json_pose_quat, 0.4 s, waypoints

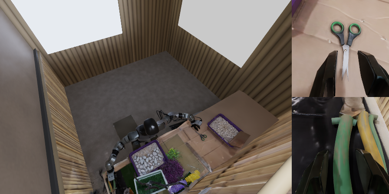R 247 -424 12, 77 -4 -64, -5 -100 0, 33. L 128 533 77, 73 33 -60, 41 -91 0, 26. Camera 456 -201 1433, -55 22 -80, 38 93 0
{"right": {"position": [0.247, -0.424, 0.012], "rotation": [0.010, 0.905, -0.021, 0.424], "gripper": 0.033}, "left": {"position": [0.128, 0.533, 0.077], "rotation": [0.093, -0.874, -0.187, -0.439], "gripper": 0.026}}

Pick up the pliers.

{"right": {"position": [0.246, -0.423, 0.009], "rotation": [0.004, 0.907, -0.025, 0.421], "gripper": 0.031}, "left": {"position": [0.126, 0.533, 0.078], "rotation": [0.087, -0.872, -0.191, -0.443], "gripper": 0.027}}
